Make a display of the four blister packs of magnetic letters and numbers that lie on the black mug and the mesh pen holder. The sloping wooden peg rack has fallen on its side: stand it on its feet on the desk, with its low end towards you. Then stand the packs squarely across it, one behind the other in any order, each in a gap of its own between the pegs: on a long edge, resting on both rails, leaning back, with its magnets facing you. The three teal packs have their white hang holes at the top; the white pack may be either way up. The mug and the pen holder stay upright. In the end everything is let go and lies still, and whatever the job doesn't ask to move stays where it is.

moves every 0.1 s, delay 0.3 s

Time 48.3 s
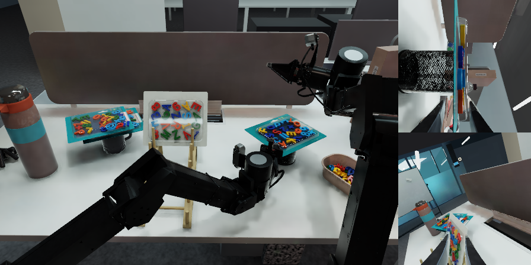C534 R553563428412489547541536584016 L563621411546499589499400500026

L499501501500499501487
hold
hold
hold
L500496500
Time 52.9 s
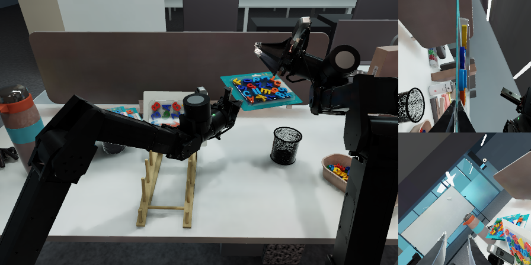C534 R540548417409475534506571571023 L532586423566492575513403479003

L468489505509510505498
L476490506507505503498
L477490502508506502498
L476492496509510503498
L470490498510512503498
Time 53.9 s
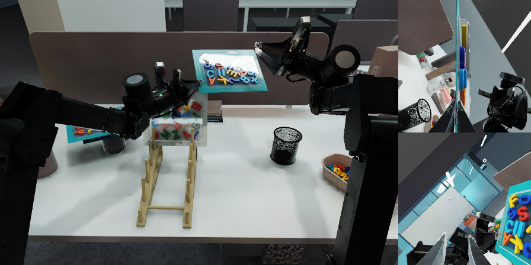C534 R540548417409474534506571571023 L504574427582481554510412454003

L473492494509511502498
L473492497509510502498
L476494496508511503498
L476498498507510503498
L483502501503506502498
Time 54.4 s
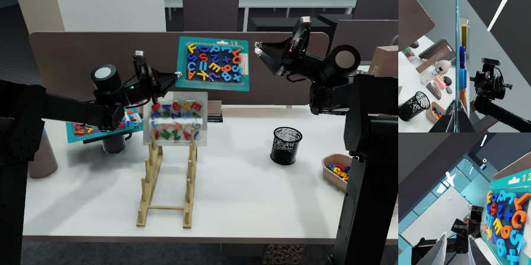C534 R540548417409474534506571571023 L491567424591476535502420439003

L488503501502505502498
L489503501502505502498
L488503502502504502498
L487504504501502501498
L490504504500502501498
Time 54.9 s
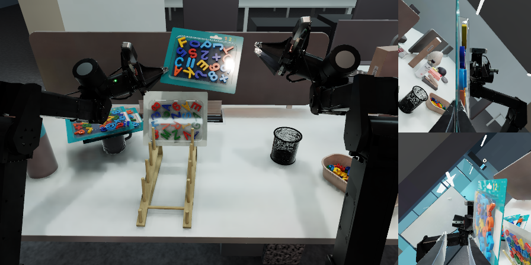C534 R540548417409474534506571571023 L484565423595477520496427432003

L492504504500502501498
L491503504500502501498
L491503504500502501498
L493504505
L496505505
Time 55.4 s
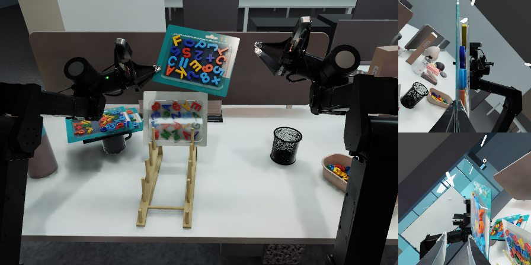C534 R540548417409474534506571571023 L479564422597478514495431428003

L498505505497499499498
L498505506497499499498
L498506506497499499498
L498506506497499499498
L499504505
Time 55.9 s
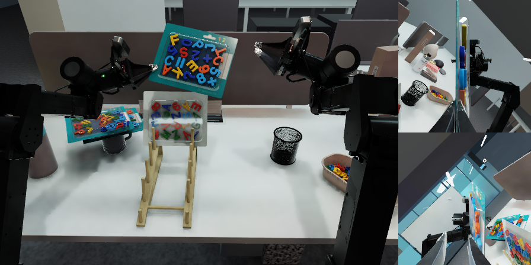C534 R540548417409474534506571571023 L478563422597479511494432427003

L499501503
L499499502
L499499502
hold
hold
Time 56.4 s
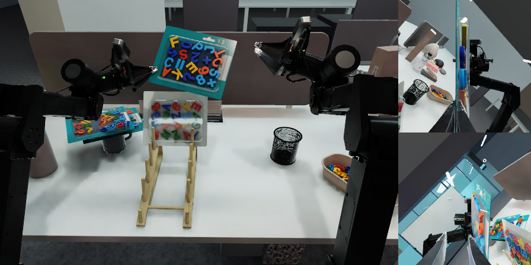C534 R540548417409474534506571571023 L477565423597479512494430429003

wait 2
R497508510501500500500
R493517521502501501500
R488523527
R487522526
R491512517
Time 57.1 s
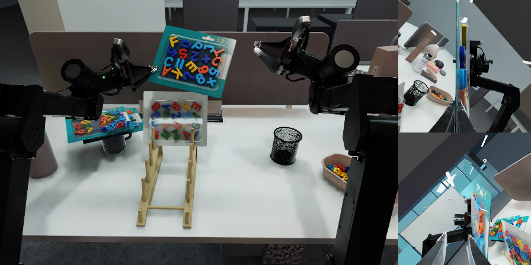C534 R539550420410474533506569572023 L477565424597478512494430429003

R491504509
R488498504
R485497504
R486497504
R490496503
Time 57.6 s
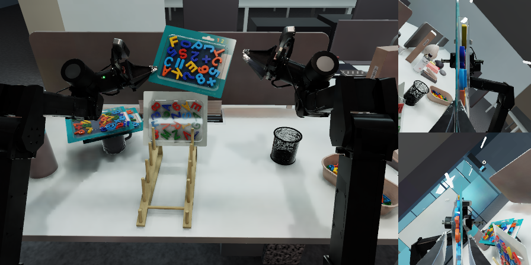C534 R534555427410473534506570571023 L477565424597478512494430429003

R492497502
R493498502
R493497502
R495498501
R495499501
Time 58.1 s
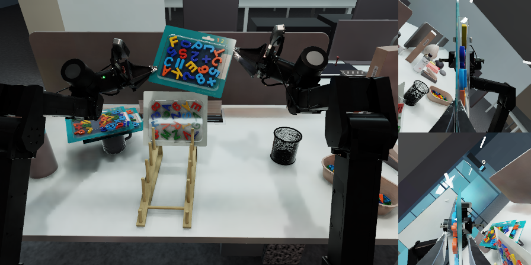C534 R528554429410473534506570571023 L477565424597478512494430429003

R495499501
R496499501
R497499501
R499500500501500500477
R499500500501500500477
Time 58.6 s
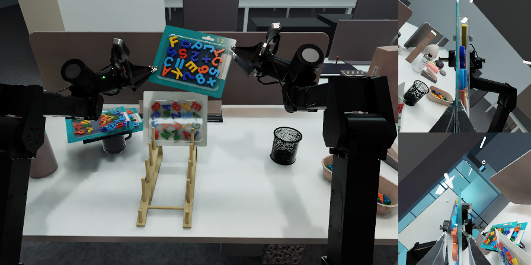C534 R526553429410473534507570571023 L477565424597478512494430429003

R500501500501500500490
hold
hold
hold
hold
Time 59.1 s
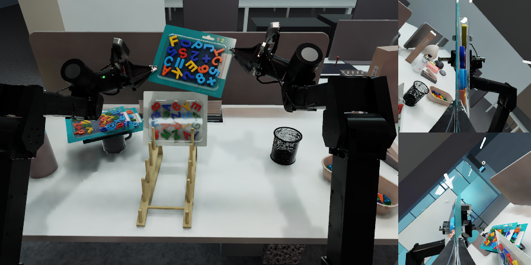C534 R526553430410473535507570572002 L477564424597478512493431428003

hold
hold
hold
L500501500499500501520
L500501500499500500520
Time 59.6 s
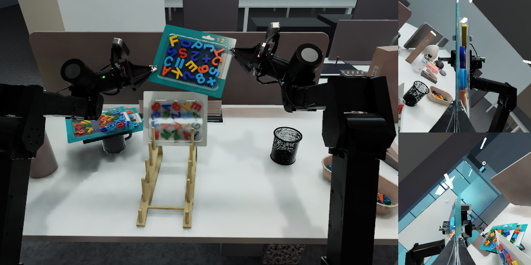C534 R526553430410473535507569572002 L477564424597478512494431428003

L501501499500500501514
L501500497
L501500497
L501499496
L501499497
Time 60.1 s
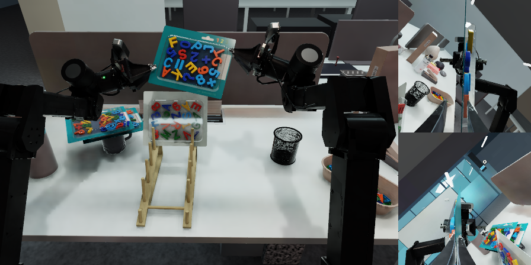C534 R526553429410473533507568573002 L477565425597478514494429430021

L486500499
L471502500
L470502502
R492509501504498498498 L469507501496496498500
R483517500508496495498 L469510499494493496500
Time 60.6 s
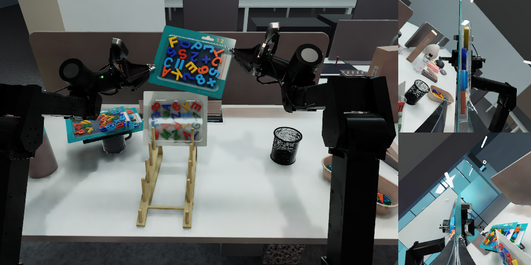C534 R526553429410473534507569572002 L472564424597479513494431428021

R481519499509495494498 L471508500495492495500
R479520497511494492498 L475504500496489494500
R477523497514493491498 L480506498494488493500
R478524497514493492498 L484506499495488494500
R479528496513493492498 L484507501495487494500
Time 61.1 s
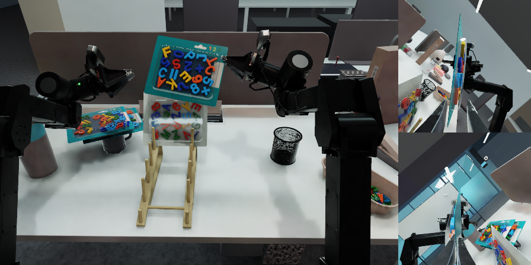C534 R520560430407476528507563578002 L458569423594476525499426433021

R481528496514493493498 L483509500495486494500
R481527495513493493498 L485509500496487494500
R488530492509495495498 L482511499495485493500
R495530490505497497498 L480513498493483492500
R500530490503499499498 L478514497492481492500
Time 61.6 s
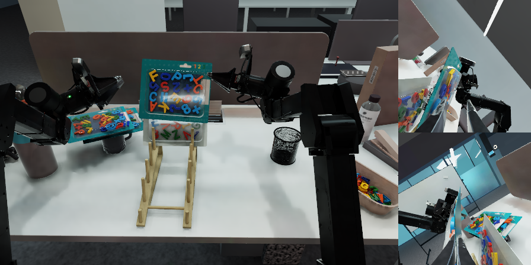C534 R509575430403483514505547588002 L451574421584471546505420440021

R500528490 L479514497492481493500
R500524491 L479515496492481493500
R500521492 L479516495492481493500
R500521492 L479516495492481493500
R499522491 L479516494492481493500
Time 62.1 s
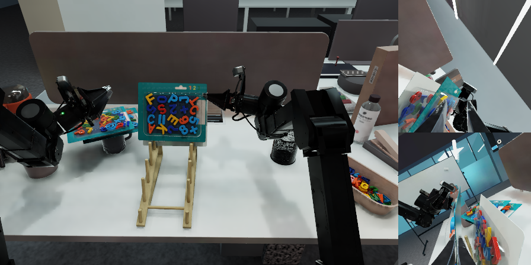C534 R509588426402483513504545589002 L442580418564470571510412454021

R499520491 L480516493492481493500
R499518491 L480517493492481493500
R500510494502499500515 L479517493491481493500
R500504497501499500515 L478518492491481493500
R500501498501499499511 L478519491491481493500
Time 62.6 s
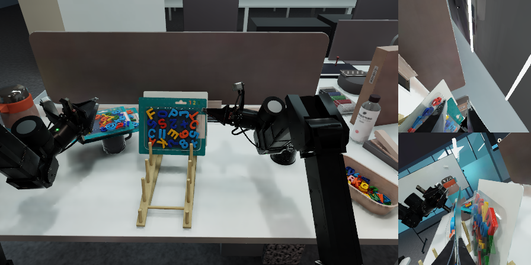C534 R508597423402483513504545589002 L434587414539475588512406468021

R500502498 L479520491491481493500
R500502498 L479520490491482493506
R500501498 L478520489492482493506
R500501498 L480520489492483493500
R500501498 L483517491493485493500
